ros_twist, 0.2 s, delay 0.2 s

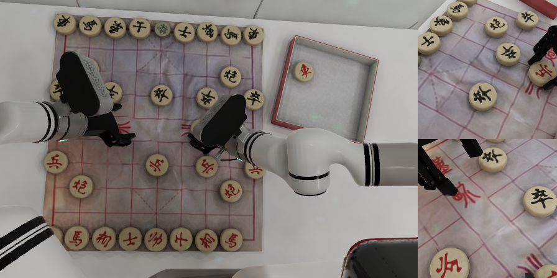R 320 124 25, 33 38 -87, 76 -65 1, 45. L 322 286 77, 19 -42 -88, -90 -43 1, 57. Camera 153 209 870, 17 -11 -98, -1 -99 11

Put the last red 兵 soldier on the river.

right_twist: {linear: {x: 0.000, y: -0.003, z: 0.001}, angular: {x: 0.00, y: 0.00, z: 0.00}}
right_gripper: {position: 0.041}
left_twist: {linear: {x: 0.000, y: 0.000, z: 0.000}, angular: {x: 0.00, y: 0.00, z: 0.00}}
left_gripper: {position: 0.058}
